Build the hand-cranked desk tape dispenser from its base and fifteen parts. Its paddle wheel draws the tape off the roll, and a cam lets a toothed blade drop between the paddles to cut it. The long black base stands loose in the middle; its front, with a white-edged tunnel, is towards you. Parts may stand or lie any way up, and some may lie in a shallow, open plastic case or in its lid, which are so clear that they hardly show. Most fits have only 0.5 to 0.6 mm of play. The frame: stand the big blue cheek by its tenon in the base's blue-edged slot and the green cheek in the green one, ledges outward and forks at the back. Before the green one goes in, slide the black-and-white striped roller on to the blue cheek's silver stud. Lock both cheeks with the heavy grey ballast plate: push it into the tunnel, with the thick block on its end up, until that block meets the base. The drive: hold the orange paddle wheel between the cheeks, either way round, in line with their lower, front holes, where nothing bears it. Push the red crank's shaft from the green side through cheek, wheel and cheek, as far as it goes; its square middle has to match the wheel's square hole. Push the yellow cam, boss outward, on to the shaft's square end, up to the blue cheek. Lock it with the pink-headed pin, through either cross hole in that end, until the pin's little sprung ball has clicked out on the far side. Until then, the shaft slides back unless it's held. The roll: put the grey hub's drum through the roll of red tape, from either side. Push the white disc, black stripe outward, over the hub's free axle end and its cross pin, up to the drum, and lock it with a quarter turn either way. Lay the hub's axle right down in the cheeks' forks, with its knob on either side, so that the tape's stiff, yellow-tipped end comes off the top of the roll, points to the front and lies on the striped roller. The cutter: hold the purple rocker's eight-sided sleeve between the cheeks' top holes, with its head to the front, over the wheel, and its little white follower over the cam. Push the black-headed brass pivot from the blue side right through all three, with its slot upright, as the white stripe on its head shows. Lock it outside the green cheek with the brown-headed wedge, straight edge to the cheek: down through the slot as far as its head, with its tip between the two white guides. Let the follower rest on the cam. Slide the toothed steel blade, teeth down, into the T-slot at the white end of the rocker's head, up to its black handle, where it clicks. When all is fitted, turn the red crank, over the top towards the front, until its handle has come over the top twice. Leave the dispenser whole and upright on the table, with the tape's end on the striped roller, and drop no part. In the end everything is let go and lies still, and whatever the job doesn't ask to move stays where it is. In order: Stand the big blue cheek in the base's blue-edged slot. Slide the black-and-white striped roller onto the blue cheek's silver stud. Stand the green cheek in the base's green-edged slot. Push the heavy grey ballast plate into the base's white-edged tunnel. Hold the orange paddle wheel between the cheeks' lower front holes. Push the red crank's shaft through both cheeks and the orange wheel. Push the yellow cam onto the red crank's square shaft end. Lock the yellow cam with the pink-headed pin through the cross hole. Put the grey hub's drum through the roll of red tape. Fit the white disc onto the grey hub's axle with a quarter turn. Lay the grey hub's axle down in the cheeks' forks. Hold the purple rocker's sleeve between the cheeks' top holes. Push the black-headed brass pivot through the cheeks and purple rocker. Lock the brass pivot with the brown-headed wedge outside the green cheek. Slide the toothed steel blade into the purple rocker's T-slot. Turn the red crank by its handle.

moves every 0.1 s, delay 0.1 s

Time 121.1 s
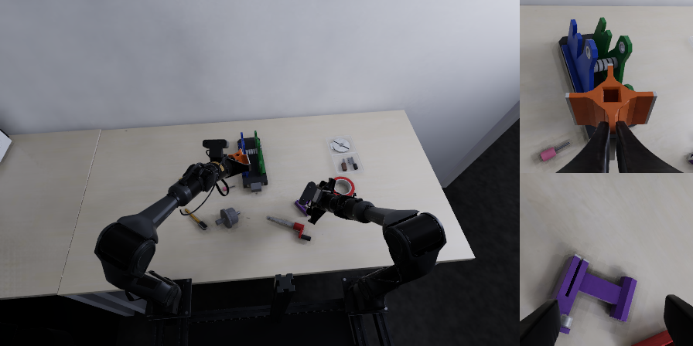C557 R543733379467578553545464581075 L476700396531567567595474482005

R491507427485483530500
R485509442483487525500
R483513456483490519500
R484515478488494511500
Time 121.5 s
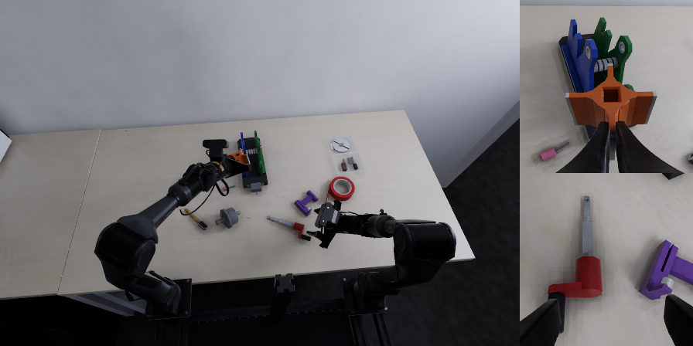C557 R541737356435570529536495593075 L476700396531567567595474482005

R486514492494498505500
R491508500
R495503502
hold
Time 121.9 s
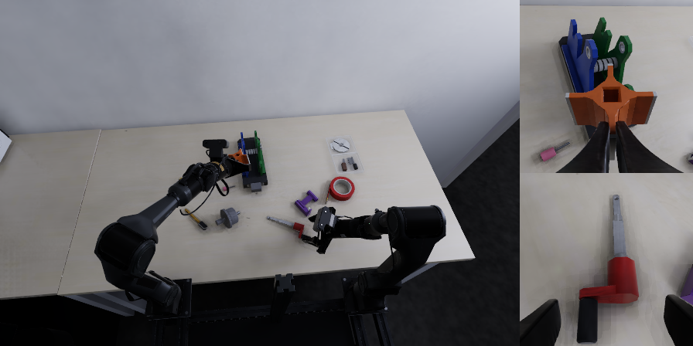C557 R537740354432569524534502594075 L476700396531567567595474482005

hold
hold
hold
hold
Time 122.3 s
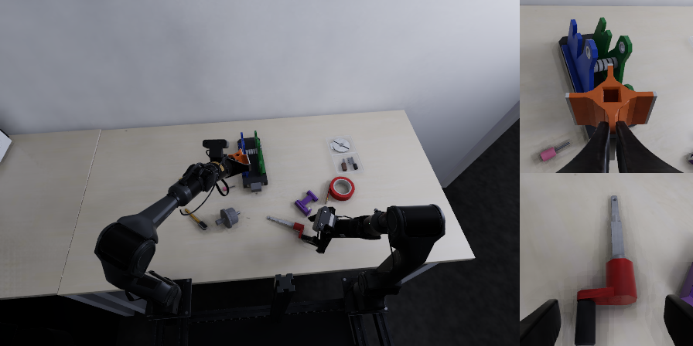C557 R537740354432569524535501594075 L476700396531567567595474482005

hold
hold
hold
R495504500
R490507502499500499500
